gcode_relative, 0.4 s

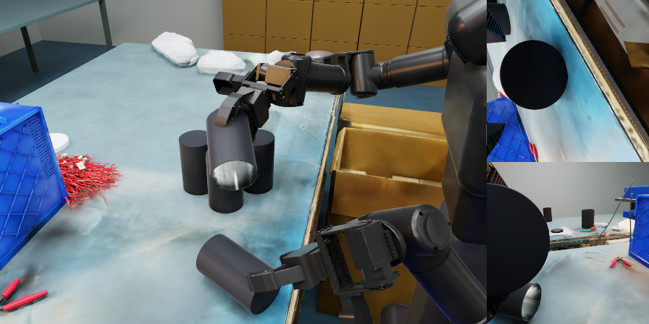R 533 168 245, 27 89 -35, -11 -34 -94, 90. L 412 335 86, 77 -23 -60, 45 86 25, 94. Camera 294 863 663, 23 -82 -53, -96 -27 -1

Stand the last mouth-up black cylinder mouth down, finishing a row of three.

T1 G91 G1 X-18.3 Y-2.1 Z-19.6 A-7.4 B-3.3 C2.6 S75.2
T2 G91 G1 X0.2 Y0.5 Z0.4 A0.1 B0.1 C-0.1 S94.4
